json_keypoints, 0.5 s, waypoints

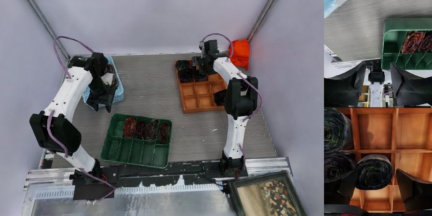R 536 -262 63, 56 3 -83, 6 -100 0, 85. L 266 251 174, -2 0 -100, -18 -98 0, 52. Camera -104 8 873, 46 -3 -89, -5 -100 1
{"right": {"points": [469.4, -266.0, 162.3, 533.3, -209.5, 62.9, 539.3, -314.6, 62.7]}, "left": {"points": [268.0, 250.8, 293.9, 259.3, 216.0, 173.9, 272.4, 286.5, 174.0]}}

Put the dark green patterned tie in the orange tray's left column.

{"right": {"points": [468.7, -267.2, 167.2, 533.6, -229.8, 67.8, 537.9, -295.6, 67.7]}, "left": {"points": [267.6, 250.8, 293.6, 258.9, 215.8, 173.6, 272.1, 286.9, 173.6]}}
